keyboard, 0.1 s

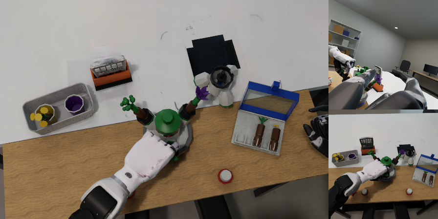R 314 754 257, -90 -33 28, 38 -28 88, 29, tips 1 94 168, 0 142 179, -12 94 122, -29 102 125, -46 105 121. L 17 873 206, 35 89 27, 64 -44 63, 20, tips -2 108 157, -3 154 161, 11 110 106, 31 106 108, 49 108 108. Camera 1005, 0 94 35, 100 0 0

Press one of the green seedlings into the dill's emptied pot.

R> z5 L> f2 w2 x20
